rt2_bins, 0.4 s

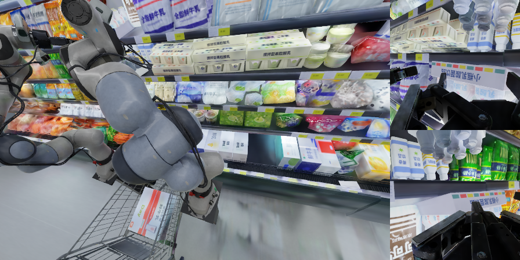R 332 127 261, 63 66 -41, -67 72 14, 0. L 326 296 253, 70 -58 -42, 57 81 -17, 88. Camera -230 -561 442, 55 34 -76, 33 -93 -18

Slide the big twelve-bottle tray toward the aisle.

0 128 128 127 128 128 128 255 128 128 127 128 128 127 0
